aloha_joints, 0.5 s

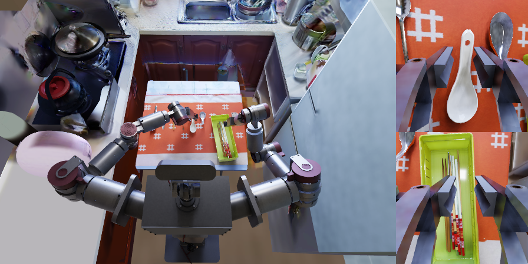R joints 150 -91 -91 -96 -2 130 11, 457 -225 131, 42 3 -91, 8 -100 1, 24. L joints 7 105 8 -26 -84 54 -64, 560 -1 24, 35 -25 -90, 1 -96 27, 27. Camera -200 -30 1222, 49 0 -87, 1 -100 1
[0.123, 1.835, 0.132, -0.448, -1.461, 0.942, -1.125, 0.33, 2.620, -1.589, -1.580, -1.673, -0.040, 2.278, 0.199, 0.29]

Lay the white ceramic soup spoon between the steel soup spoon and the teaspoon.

[0.045, 1.765, 0.100, -0.604, -1.437, 1.017, -1.207, 0.34, 2.620, -1.589, -1.580, -1.673, -0.040, 2.278, 0.199, 0.94]
